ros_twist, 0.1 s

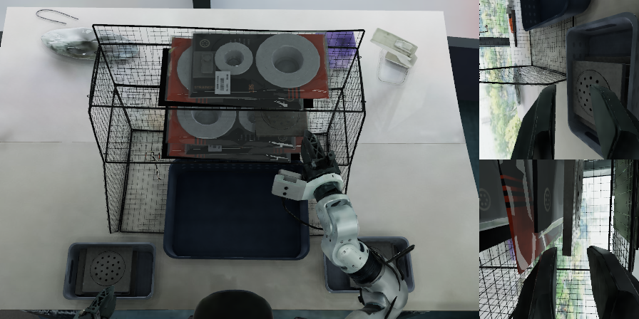R 400 -129 298, 96 24 -17, 18 -5 98, 25. L 142 251 126, 80 -33 -51, -52 5 -85, 25. Camera -1 4 1147, 39 -1 -92, -1 -100 1

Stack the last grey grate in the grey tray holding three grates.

right_twist: {linear: {x: 0.025, y: 0.007, z: 0.006}, angular: {x: 0.00, y: 0.00, z: 0.00}}
right_gripper: {position: 0.026}
left_twist: {linear: {x: 0.000, y: 0.000, z: 0.000}, angular: {x: 0.00, y: 0.00, z: 0.00}}
left_gripper: {position: 0.026}
